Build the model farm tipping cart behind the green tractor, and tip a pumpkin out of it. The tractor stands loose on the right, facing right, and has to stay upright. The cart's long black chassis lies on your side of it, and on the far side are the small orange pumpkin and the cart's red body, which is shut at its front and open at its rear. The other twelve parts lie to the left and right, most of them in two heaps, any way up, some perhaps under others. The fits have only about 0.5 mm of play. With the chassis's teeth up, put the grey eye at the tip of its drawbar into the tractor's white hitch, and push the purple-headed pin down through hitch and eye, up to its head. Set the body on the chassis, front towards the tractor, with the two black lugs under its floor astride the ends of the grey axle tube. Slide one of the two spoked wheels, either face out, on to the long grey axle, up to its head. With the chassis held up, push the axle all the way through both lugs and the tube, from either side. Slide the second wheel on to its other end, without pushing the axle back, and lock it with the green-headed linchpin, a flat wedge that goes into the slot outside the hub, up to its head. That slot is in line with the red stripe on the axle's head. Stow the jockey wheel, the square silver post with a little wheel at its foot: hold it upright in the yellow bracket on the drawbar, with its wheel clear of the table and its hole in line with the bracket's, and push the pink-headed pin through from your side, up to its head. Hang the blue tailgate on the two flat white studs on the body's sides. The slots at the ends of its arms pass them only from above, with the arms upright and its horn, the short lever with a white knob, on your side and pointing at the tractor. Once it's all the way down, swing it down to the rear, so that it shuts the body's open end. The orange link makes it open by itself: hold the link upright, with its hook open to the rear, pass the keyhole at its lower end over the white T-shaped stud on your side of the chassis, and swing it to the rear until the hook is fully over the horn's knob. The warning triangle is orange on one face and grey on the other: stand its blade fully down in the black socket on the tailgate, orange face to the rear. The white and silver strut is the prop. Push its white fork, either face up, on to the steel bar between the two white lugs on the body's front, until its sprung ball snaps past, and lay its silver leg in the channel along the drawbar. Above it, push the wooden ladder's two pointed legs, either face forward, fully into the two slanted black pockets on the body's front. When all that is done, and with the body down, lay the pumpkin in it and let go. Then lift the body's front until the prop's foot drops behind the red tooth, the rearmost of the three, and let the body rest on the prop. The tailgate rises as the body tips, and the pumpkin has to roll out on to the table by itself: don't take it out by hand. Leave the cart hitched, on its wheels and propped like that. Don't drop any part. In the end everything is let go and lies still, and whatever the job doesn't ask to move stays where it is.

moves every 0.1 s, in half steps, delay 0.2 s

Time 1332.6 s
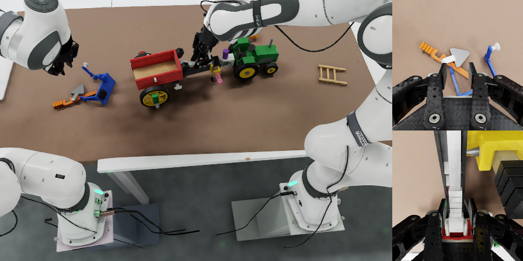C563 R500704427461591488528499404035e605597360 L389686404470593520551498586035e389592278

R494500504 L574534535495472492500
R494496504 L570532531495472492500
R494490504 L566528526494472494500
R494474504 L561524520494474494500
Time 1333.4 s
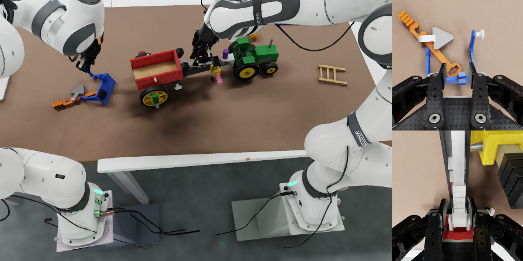C563 R499700428459591489526500403035e605596358 L405694414466594511527499596035e396587300

R540414497504488494490 L536510502494488494500
R558428498506486494491 L530508498494490494500
R568444498506486494500 L526506494494492494500
R572458499507486492500 L525504492494494494500
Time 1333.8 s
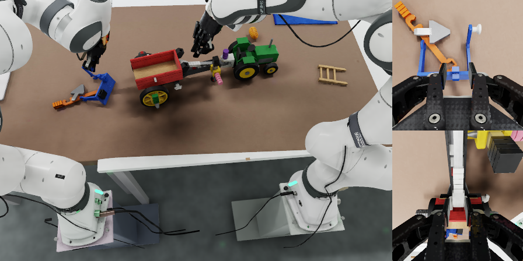C563 R502688428459591488529500404025e605593351 L407696416466594509523499597035e397587304

R572466499507486490500 L523502491494496494500
R574476499509484491500e411480396 L523502491494496494500
R578482501509484489500e397486395 L523502491494496494500
R582486503511486487500 L518502493494496496500
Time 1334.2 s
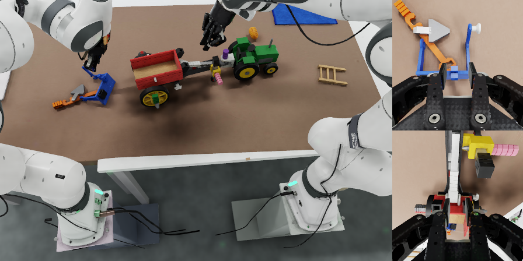C563 R510681428459590486535501406025e602589342 L408696416466594509522499598035e398587305

R586484506513486485500 L512502497
R594488506513484487500 L506502498
R600490504513482489500
R602494501511482491500
